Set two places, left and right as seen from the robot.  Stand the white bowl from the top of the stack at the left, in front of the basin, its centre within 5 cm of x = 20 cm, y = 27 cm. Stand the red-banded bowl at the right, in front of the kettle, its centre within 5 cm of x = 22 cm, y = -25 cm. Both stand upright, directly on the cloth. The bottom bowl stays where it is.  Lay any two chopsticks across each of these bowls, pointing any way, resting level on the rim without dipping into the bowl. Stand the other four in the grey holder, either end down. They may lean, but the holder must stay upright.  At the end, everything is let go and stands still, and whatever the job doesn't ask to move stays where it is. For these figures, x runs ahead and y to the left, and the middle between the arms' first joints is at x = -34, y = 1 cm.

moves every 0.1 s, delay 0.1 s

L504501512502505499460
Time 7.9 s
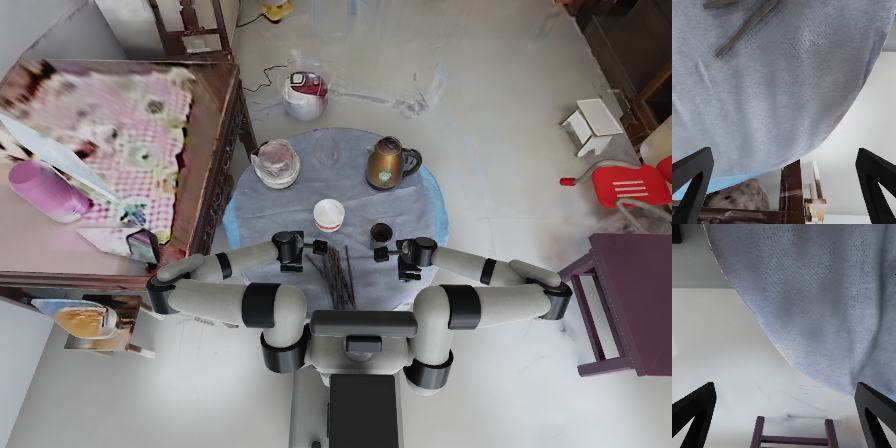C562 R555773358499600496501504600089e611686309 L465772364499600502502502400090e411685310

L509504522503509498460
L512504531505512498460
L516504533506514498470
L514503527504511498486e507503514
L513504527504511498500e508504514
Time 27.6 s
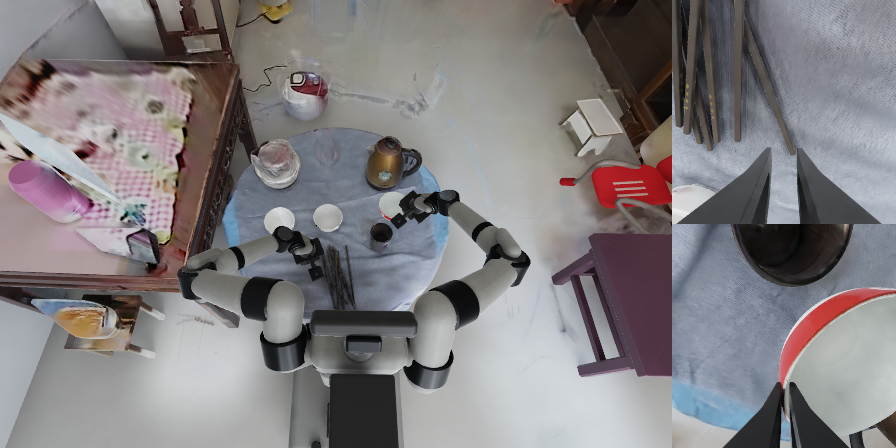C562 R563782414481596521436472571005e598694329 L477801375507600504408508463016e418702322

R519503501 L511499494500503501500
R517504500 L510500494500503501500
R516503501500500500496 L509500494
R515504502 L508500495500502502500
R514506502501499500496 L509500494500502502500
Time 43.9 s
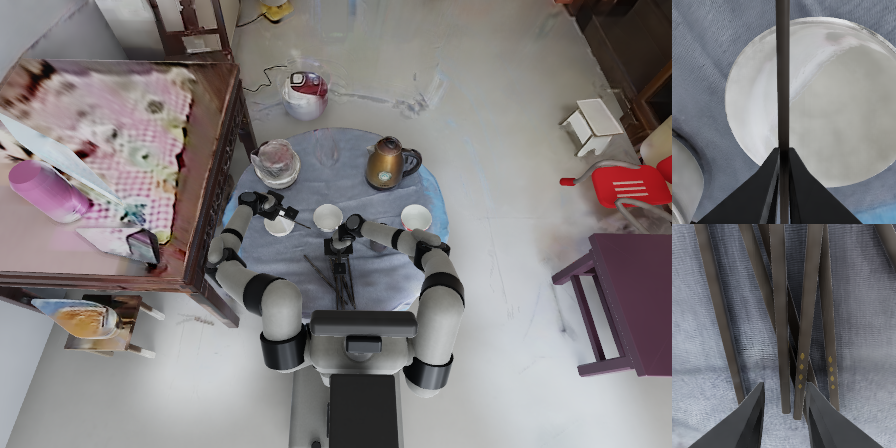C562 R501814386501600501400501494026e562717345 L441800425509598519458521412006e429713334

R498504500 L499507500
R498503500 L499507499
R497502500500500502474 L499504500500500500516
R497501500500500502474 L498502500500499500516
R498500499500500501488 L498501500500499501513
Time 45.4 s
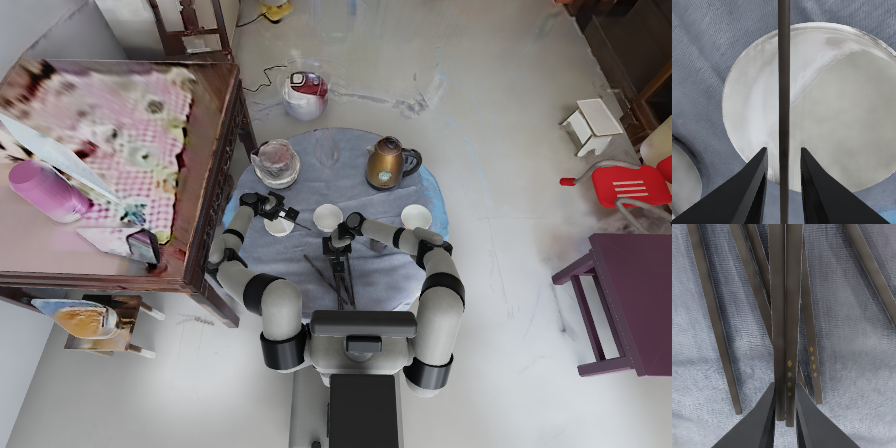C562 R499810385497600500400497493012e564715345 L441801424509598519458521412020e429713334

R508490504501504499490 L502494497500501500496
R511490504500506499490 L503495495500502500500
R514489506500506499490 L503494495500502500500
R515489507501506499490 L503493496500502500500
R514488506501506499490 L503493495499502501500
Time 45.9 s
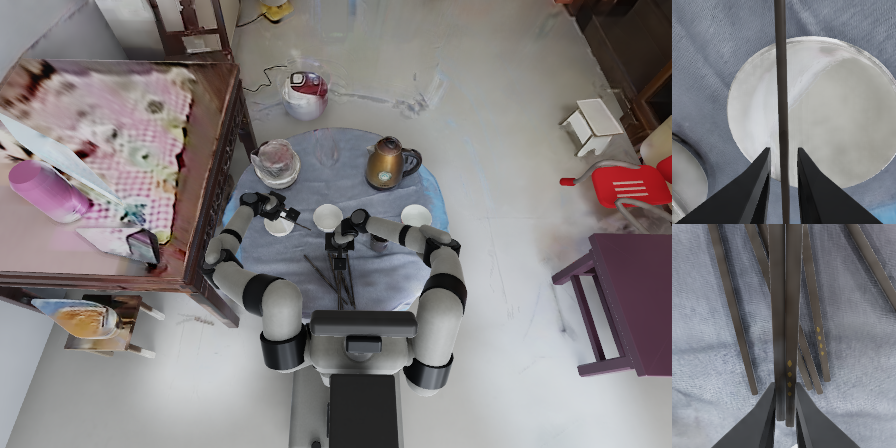C562 R502805387496600501400496499012e568712345 L443798423510598519456521413016e427712333

R514487505501506499490 L503494495499502501500
R514487505501506499490 L504494495
R511491504501504498490 L502495497500501500500
R511493505500504498490 L502497495500502501500
R512492504500506499490 L504499493499503501500
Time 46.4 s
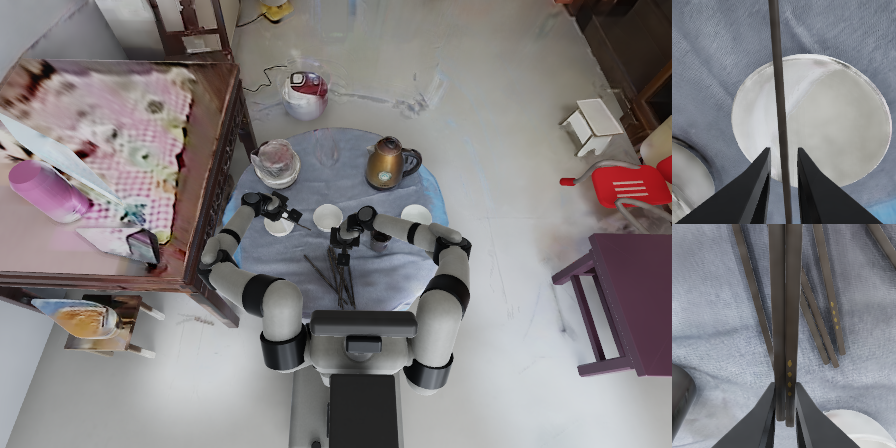C562 R506800389496600503400496507012e573708344 L445796421509598518453520414016e425710331

R515490505501507499490 L507500492499503501500
R516489506501507499490 L507499492499503500500
R515489506500507499490 L507499492499503500500
R515489506500507499490 L506499492500503501500
R514491505501506499490 L506499493500503501500
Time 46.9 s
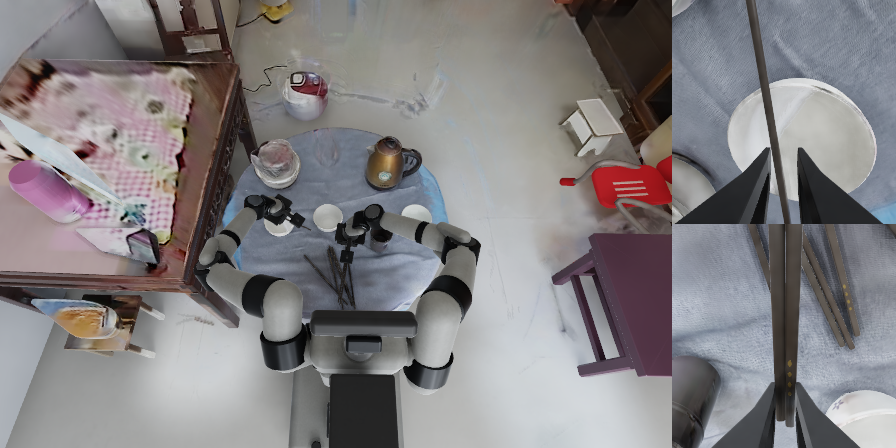C562 R511796390496600504401495516012e578705342 L449797417509598516448519417016e424709330

R515492505501506499490 L505499494499503501500
R516492506500506500490 L505499494499503501500
R517492506500507500490 L507499492500504501500
R516492508501508500490 L508499491499504501500
R514491508501507500490 L505499492500503501500
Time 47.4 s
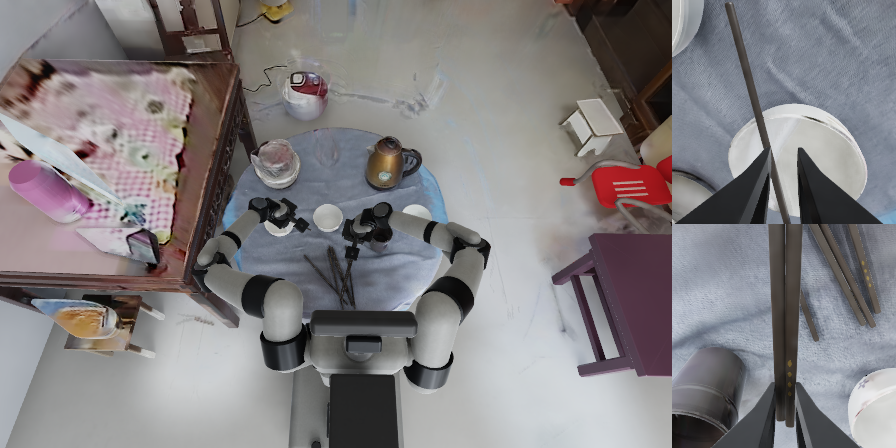C562 R517793392496600505404495526012e582702341 L453797413510598515443518420016e423708329

R514491507501507500490 L505499493500503501500
R511492506501506500490 L503500494500503501500
R512494506501506500490 L503499495500503501500
R514495507501506501490 L505499494500503501500
R517495508501507501490 L507499493500504501500
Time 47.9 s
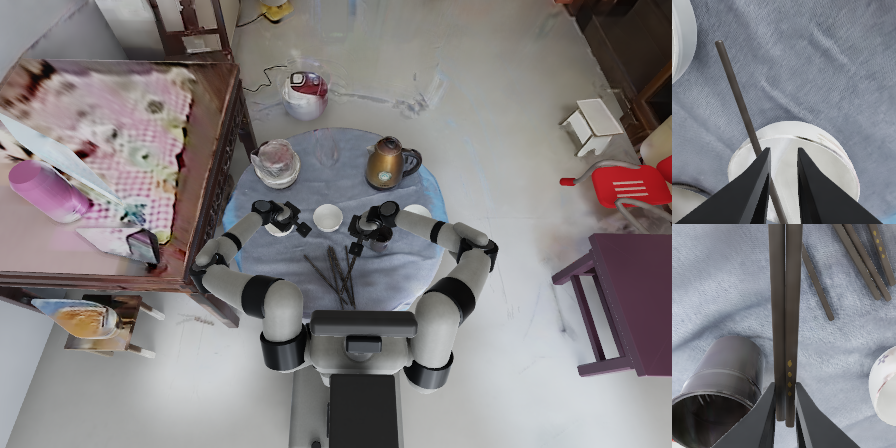C562 R523790394497600506406495535012e586700339 L456797410509599514439516423016e422707328

R516495508501507501490 L507499492500504501500
R514494507501507501490 L505499492499503501500
R514494508501507501490 L505499493500503501500
R512494507501506501490 L504499495500503501500
R512496507501506501490 L504500494500503501500
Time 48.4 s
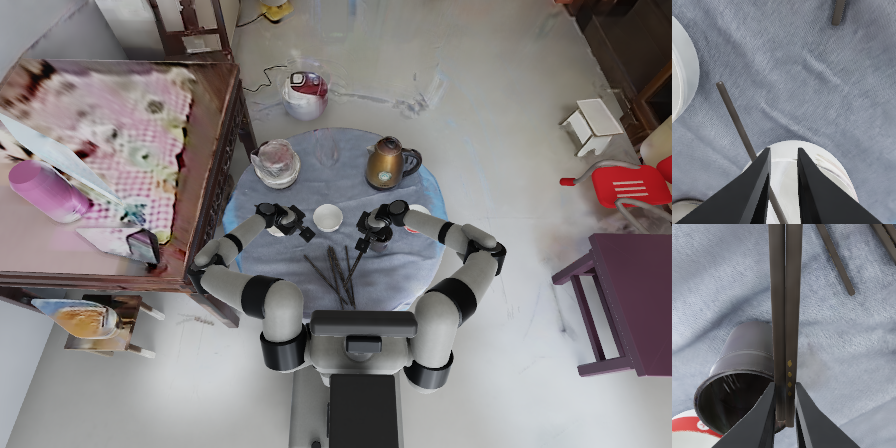C562 R530789397497600508410494544012e589699337 L460798406509599512434515426016e421706328

R513497507501506501490 L505500493500503501500
R515497508501507501490 L507500492499504501500
R516498508501507501490 L506499493499503502500
R516498507501507501490 L506499493500503502500
R516498507501507501490 L508499493500504501500
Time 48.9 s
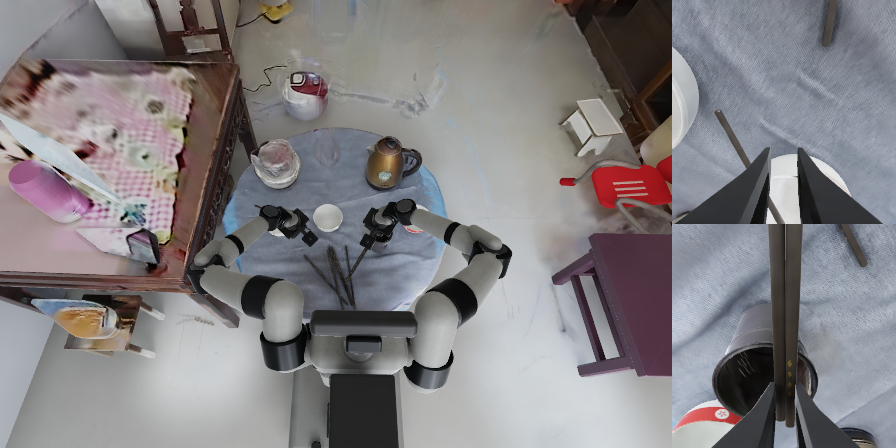C562 R536788400496599510415492551012e591698335 L464798402509599511430514430016e421706327

R515499507500507500490 L504500493500503501500
R515499507500507500490 L503500493500503501500
R515499506500507501490 L506499493499503501500
R517500506501507501490 L506499493499503501500
R518500507501508501490 L506499493500504501500
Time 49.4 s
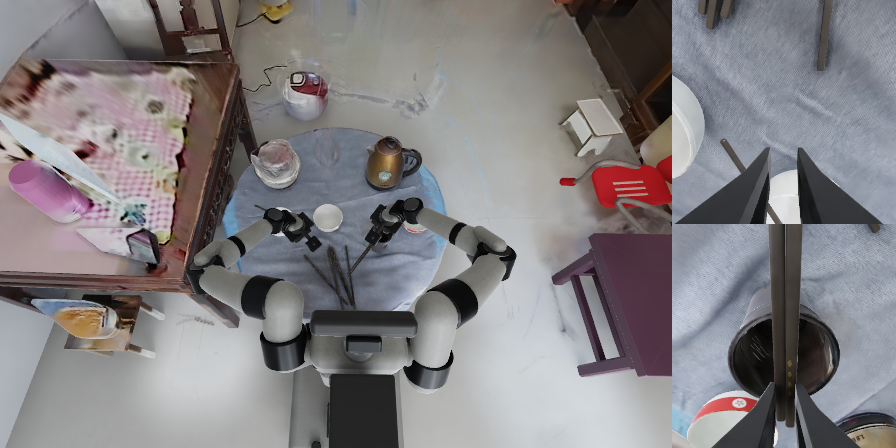C562 R542788403496599511420490559012e593697334 L467799399508599510426513433016e421705327

R517499507500508501490 L507500492500504501500
R517499507501507501490 L505500492499503501500
R515499507501506501490 L505499494500503501500
R516500506500507500490 L505499494500503502500
R516499507500507501490 L505500492499503502500
